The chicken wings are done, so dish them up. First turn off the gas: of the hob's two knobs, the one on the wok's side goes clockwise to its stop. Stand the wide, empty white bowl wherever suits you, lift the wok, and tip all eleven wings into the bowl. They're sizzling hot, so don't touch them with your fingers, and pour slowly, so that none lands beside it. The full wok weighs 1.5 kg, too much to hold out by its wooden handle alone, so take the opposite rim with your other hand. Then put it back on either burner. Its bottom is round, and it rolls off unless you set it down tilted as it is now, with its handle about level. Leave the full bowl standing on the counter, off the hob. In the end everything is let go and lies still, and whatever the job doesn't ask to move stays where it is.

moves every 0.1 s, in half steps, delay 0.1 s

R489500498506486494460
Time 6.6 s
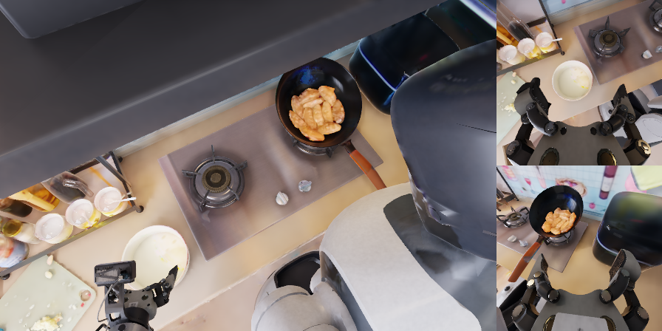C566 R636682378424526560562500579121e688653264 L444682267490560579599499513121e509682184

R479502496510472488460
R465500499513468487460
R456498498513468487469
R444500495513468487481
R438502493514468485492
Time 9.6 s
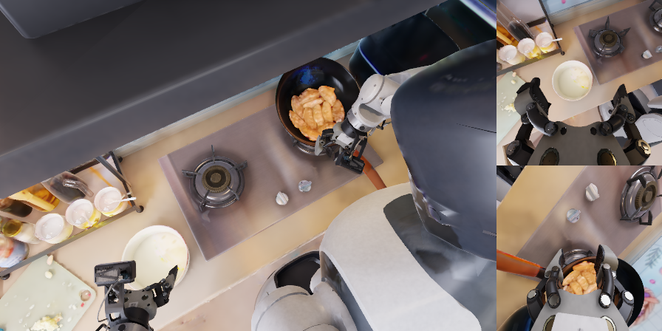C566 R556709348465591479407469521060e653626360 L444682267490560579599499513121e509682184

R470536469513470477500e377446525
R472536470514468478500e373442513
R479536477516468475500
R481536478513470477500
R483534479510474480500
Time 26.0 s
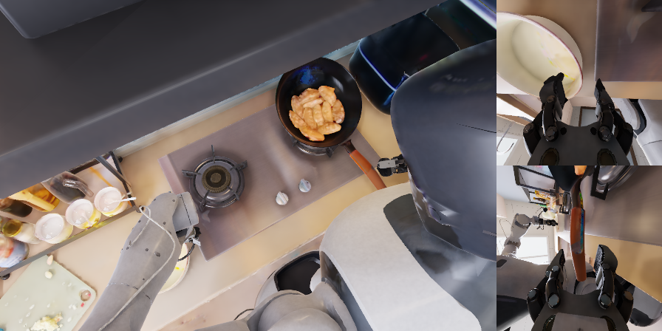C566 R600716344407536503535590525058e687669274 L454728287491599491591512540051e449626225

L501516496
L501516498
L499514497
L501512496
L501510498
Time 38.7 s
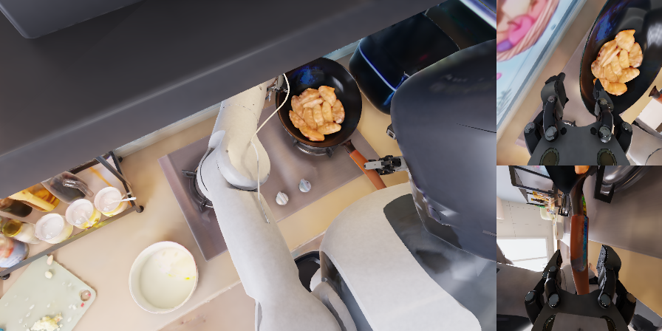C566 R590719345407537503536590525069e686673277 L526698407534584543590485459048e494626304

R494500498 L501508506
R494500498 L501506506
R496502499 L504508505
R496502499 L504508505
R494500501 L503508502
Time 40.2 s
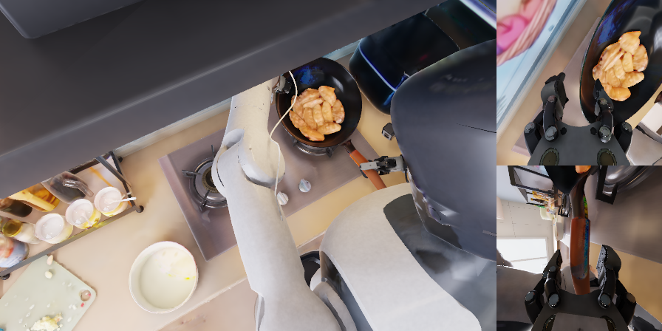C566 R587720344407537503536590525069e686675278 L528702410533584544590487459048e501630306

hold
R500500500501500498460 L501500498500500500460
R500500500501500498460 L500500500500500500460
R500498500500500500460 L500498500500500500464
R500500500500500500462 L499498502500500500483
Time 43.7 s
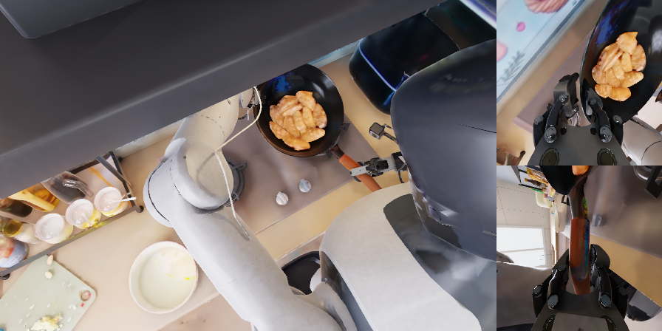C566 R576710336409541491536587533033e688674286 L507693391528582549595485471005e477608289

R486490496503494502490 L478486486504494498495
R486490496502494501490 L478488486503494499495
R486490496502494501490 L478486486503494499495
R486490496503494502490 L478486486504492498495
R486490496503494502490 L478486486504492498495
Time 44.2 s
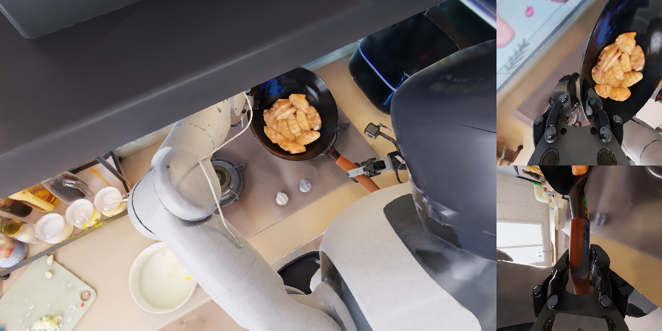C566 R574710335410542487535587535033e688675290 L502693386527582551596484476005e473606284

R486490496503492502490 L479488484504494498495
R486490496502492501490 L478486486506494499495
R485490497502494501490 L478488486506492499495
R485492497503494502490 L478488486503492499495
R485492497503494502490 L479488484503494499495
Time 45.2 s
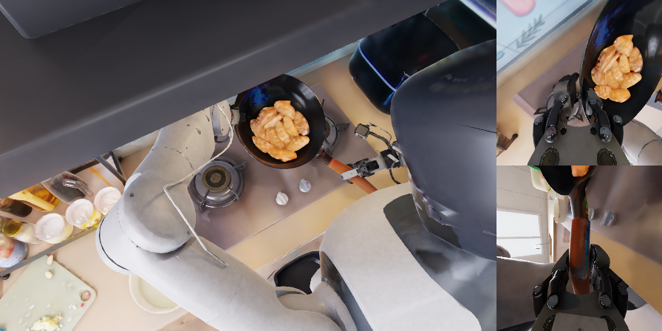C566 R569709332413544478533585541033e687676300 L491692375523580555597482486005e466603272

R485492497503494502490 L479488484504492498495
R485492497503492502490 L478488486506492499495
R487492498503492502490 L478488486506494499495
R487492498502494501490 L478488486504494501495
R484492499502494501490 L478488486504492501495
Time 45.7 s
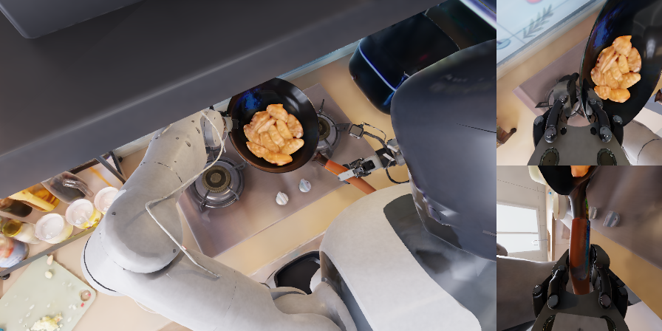C566 R566708331415545474531585543032e686677306 L486692369520579557598481491006e462602266

R484494499504494501490 L478488486506492499495
R484492499504494501490 L479488484506494499495
R485492497502494501490 L479488484504494498495
R486494500503494502490 L479488484504492498495
R486494500504494501490 L479490484506492499495
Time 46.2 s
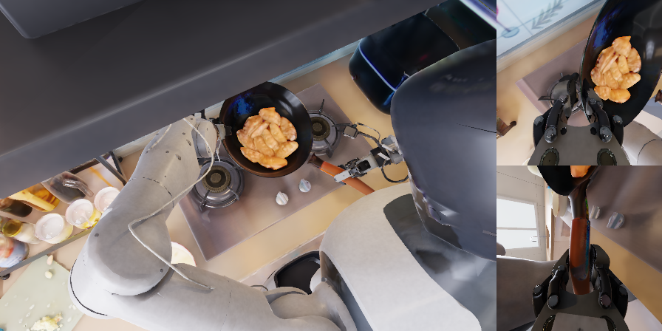C566 R563708330416546470529584546032e684678311 L481692364518579559598481496006e460602259

R484494499504494501490 L480488487506494499495
R484494499504494501490 L480488487506494499495
R486494500502494501490 L479488484506492499495
R486494500502494501490 L479490484506492499495
R483494501504494501490 L478488486506494499495
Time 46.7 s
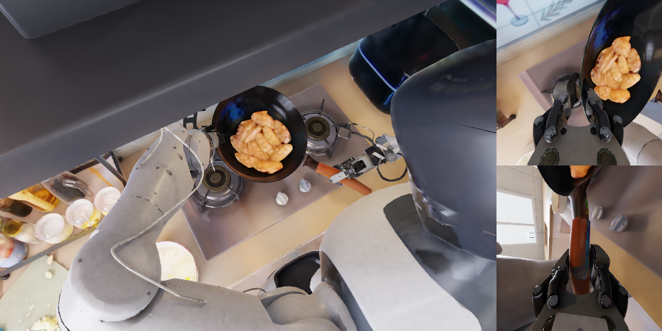C566 R560708329419547466528583549032e681680316 L476693358516578561598479501006e457603252

R483492501504494501490 L478488486506494499495
R483492501504494501490 L478488486506492499495e488512464
R483494501503494502490 L478490486506492499495e488512464
R483494501503494502490 L478490486506492499495
R482494498504494501490 L478488486507492500495
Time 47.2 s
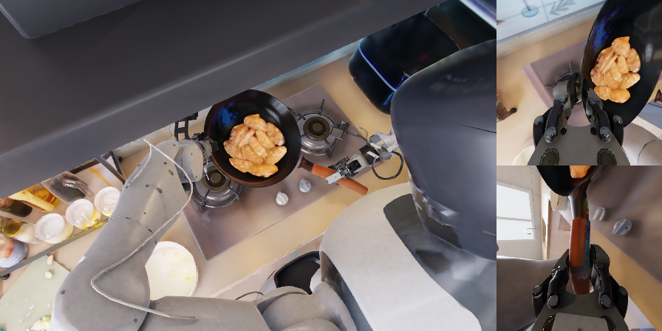C566 R557707329421549463526581552032e677683320 L471693353513576563597478506006e455605245

R481492500504494501490 L478488486507492500495
R481492500502494501490 L478488486506494499495
R481494500503494502490 L478488486506494499495
R483494501503494502490 L480488487507494500495
R484494499504494501490 L482490488507494500494
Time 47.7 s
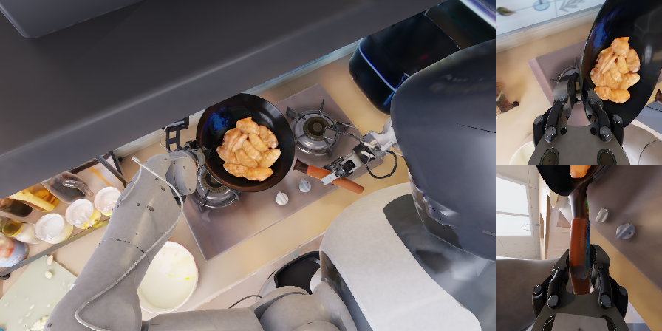C566 R553707328424551459524580555032e673685323 L467693347511575566597477510006e453607237

R484492499 L482490491506494499494
R486492500503496502490 L484488492506494499494
R487494501 L485488493506494499494
R487494501502496501490 L486488496504494501494
R488496500 L488488497504496501494
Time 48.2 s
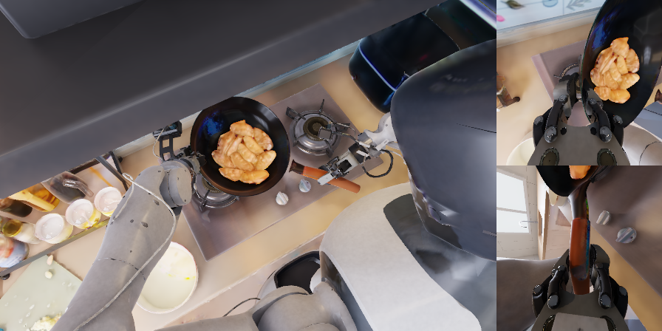C566 R551707328426552458523579557032e670687326 L463693343509574567596476514006e453609232

R488496500503496502490 L488488497504496501494
R493496500 L491490499
R492494502 L492490502
R490494501 L490488501504498501494
R491494499502498501490 L491490499506496499494
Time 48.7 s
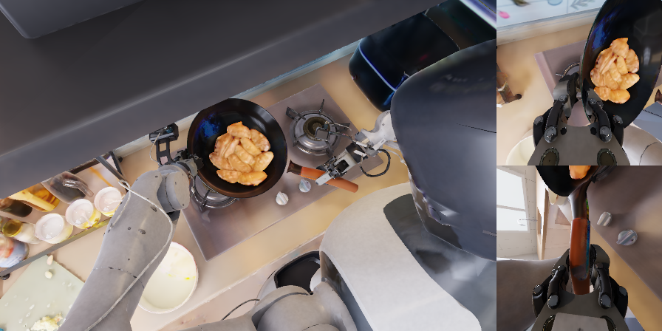C566 R549707327426552457522578558032e668688327 L462693341508573568596476515006e453610229

R493496500 L491490499506496499494
R492496502502498501490 L490488501506498502494
R492496502e494496513 L492486502
R492496502502498501490e496494514 L492488502504498501494
R493496500 L492488502
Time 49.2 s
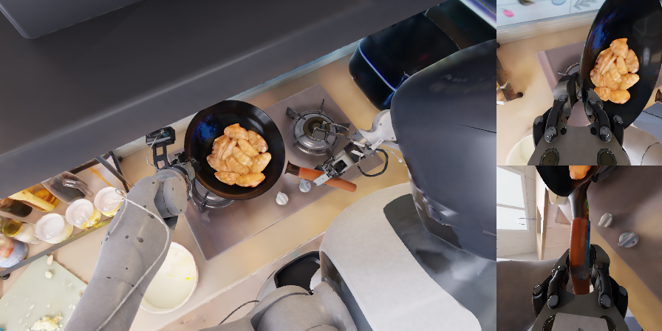C566 R548707327427553456521578559032e666688329 L460693340507572569596475516006e452612226

R493496500503498502490 L492488502504496501494
R492496502 L492488502504496501494
R492494502502498501490 L492488502504496501494
R493494500502496501490 L492488502504498501494
R493496500 L493490503
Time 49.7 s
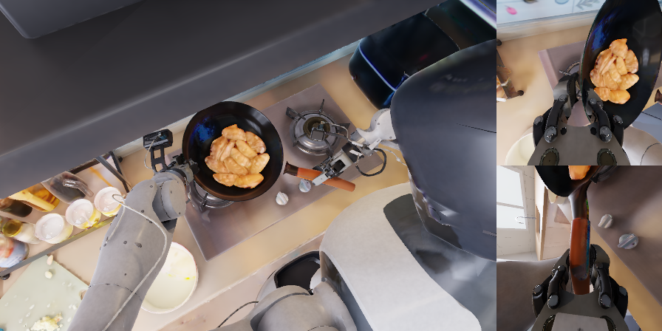C566 R547707327428553455521578560032e665688330 L459693338506572569595475518006e452613224

R494496501 L495488504
R497496501 L496488507
R497496501 L497488508
R497496501 L497488508
R497496501 L497488508
R497496501 L498490506
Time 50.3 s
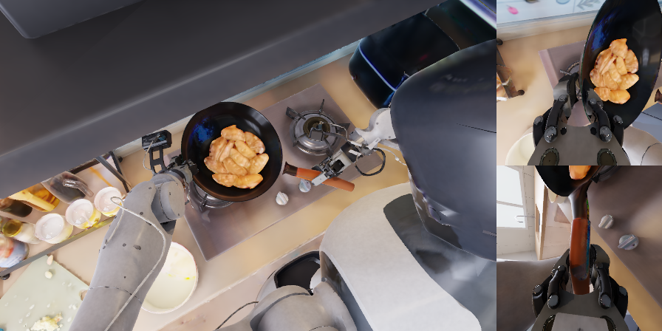C566 R547706327428553455520577560032e664689330 L459693338506572569595475518006e452613223

L498492506
L498494503
L499496502
hold
hold
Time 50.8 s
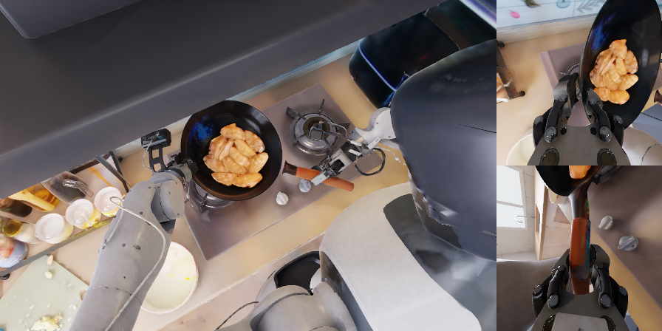C566 R546706327428553455520577560032e663689331 L458692339506571570595475518006e452613223

hold
R489500498 L488500500
R476500496 L476500496
R469502496 L470502495
R471502498 L470504495500498500494
R472504499 L471504493
R472506499502498501490 L469506492
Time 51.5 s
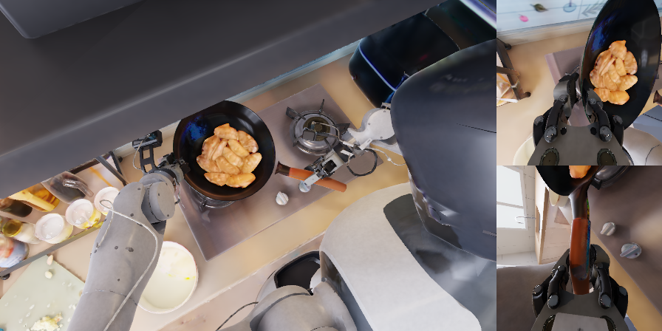C566 R540706327428553455519577560032e658692332 L452692338505570571595475518006e452614222

R469506499 L469504492499498502495
R471508500 L469506492
R471510500499498502490 L472508491499498502495
R473512501 L472508491499496502495
R473514501501498503490e479502510 L473510490
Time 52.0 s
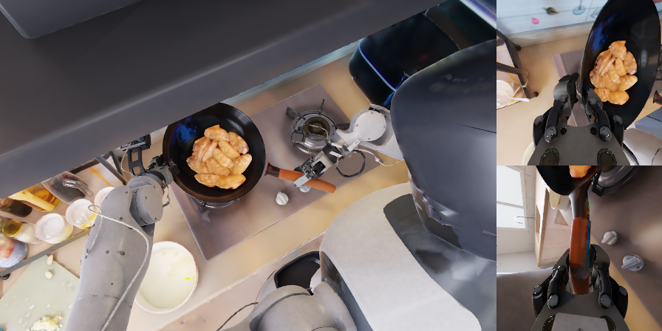C566 R533708326428552454517578561032e651694334 L445692337503570571595476519006e452615220

R475514503e482502510 L473510490499498502495
R478516505502498501490 L478512490499496504495
R481520504 L479516491
R482520505501498503490 L484516492
R485518505 L484516492499498502495
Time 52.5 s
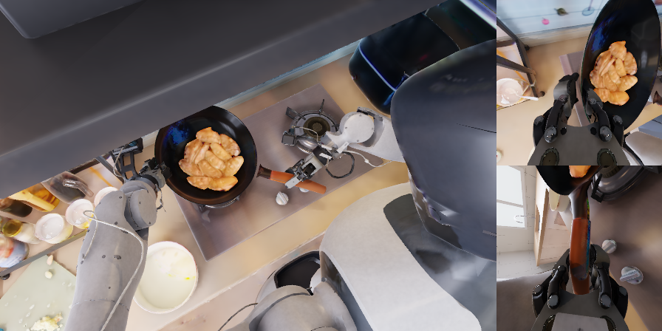C566 R527712327428550453514578562032e647695335 L440694336500569572595478521006e452617220

R488516504 L487514491
R492510505 L492512495
R495512504502500501490 L495514497
R497516505 L495516497499498502495
R498518503 L496518495
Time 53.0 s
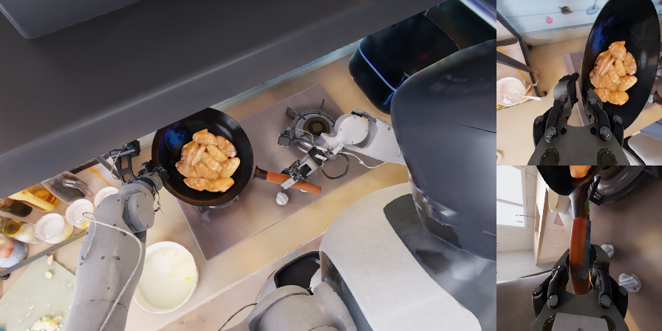C566 R525715327428550452512577562032e645696334 L438696335499569573595479521006e452617220

R499516502 L498518496
R497516501 L498518496
R497514501 L496516495
R497512501 L496514495
R498512503 L497512498
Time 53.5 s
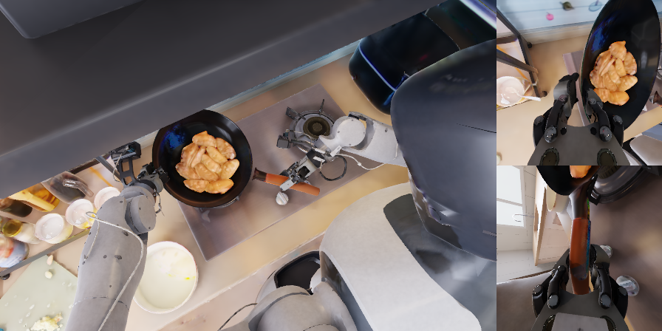C566 R525718327428550452512577562032e645697334 L437699335498569572595479522005e452617221

R498512503 L497512498
R498512503 L498512496
R499510502 L498512496
R501510503 L499514497
R501512503 L499514497
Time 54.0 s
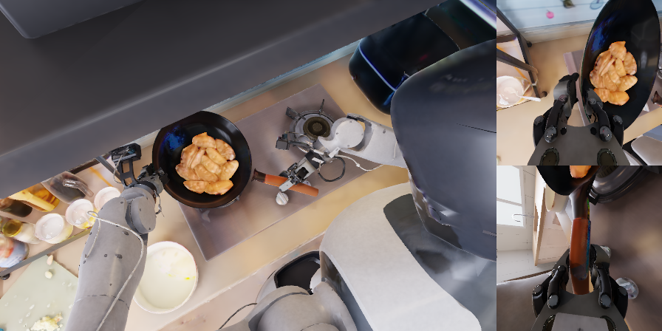C566 R524720327428550452512577562032e644697333 L437701335498569572595479522005e452617222

R501512503 L499514497
R501512503 L499514497
R501512503 L498512496
R499510502 L498510496
R499508504 L499510497
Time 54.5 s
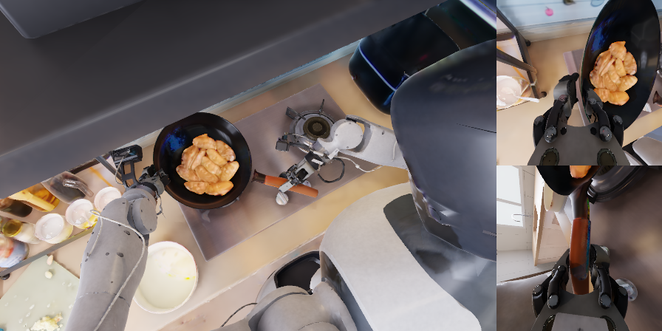C566 R524722327428550452512577562032e644698333 L437703335498569572595479522005e451617223

R499506504 L499508497
R501504503 L499506497
R501504503 L499504497
R501504503 L499506497
L499506497
L499504497
L499502497
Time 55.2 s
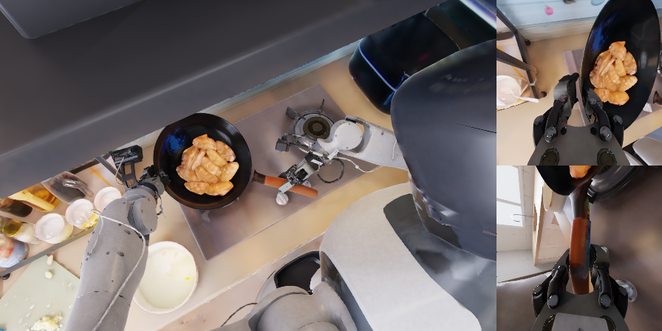C566 R524723327428550452512577562032e644698333 L437703335498569572595479522006e451617223

hold
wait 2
L500502500500500500529
L500502500500500500529
L501504498500500500521
L502506497498500499505
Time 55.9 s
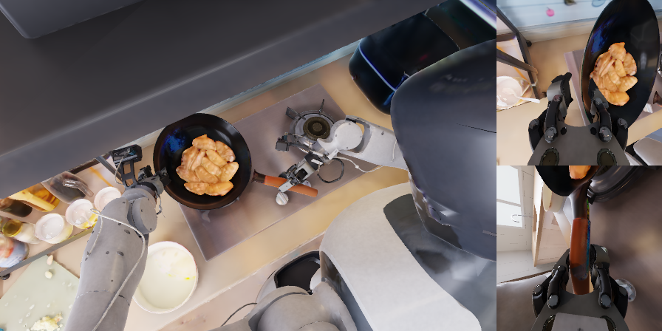C566 R524723327427550453512577562032e644698333 L436703335498569572595480522032e451617223

L502504497
L502504497
hold
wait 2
L497500508490508501500
L496498517478516500500
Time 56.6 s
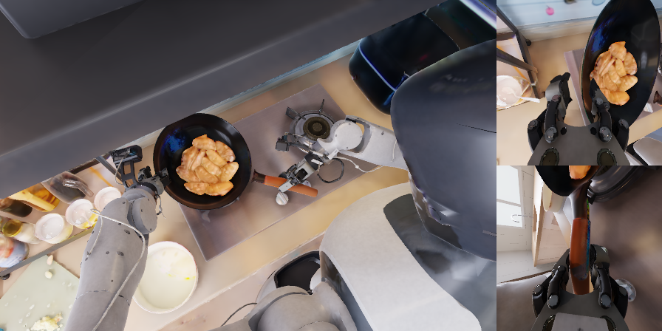C566 R524723328427550453512577562032e644698333 L437704335501572570596479520033e451616227

L489492524475518505500
L489492524474518507500
L492494523472516506500
L492494523472514506500
L495496523474514507500
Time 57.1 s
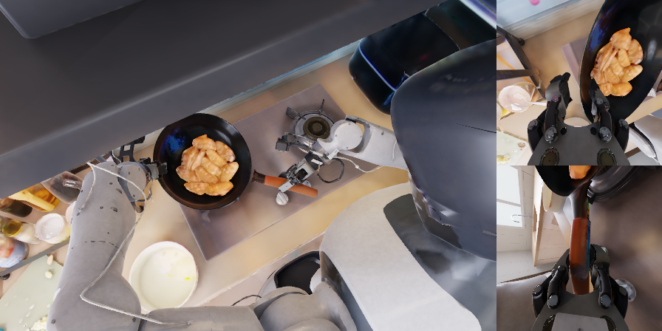C566 R524723328427550453512577562032e644698333 L436702340507587549599486509033e453608243

L495496523476514508500
L496498517482510505500
L496498517485508505500
L498500513483510504500
L501496517483510504500
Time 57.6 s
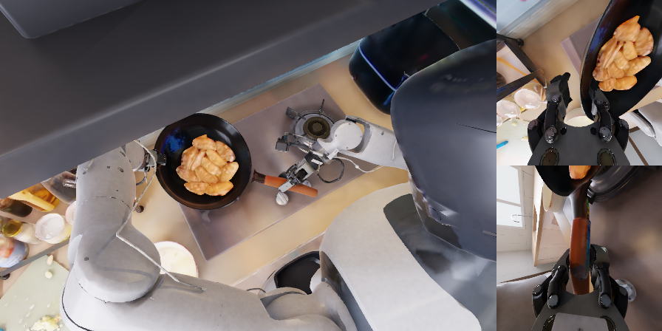C566 R524723328427550453512577562032e644698333 L435702344508594532600491501033e457607258

L497498515483510504500
L499498516486510503500
L498500513489508502500
L500500512489508502500
L499500509492504502500
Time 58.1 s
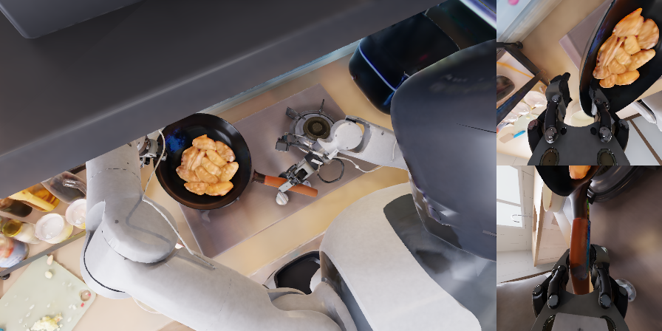C566 R524723328427550453512577562032e644698333 L435701346508598519600493494033e461609269

L501500510494504501500
L500500507492506502500
L501500510491506503500
L502498511492506502500
L501500510492508502500
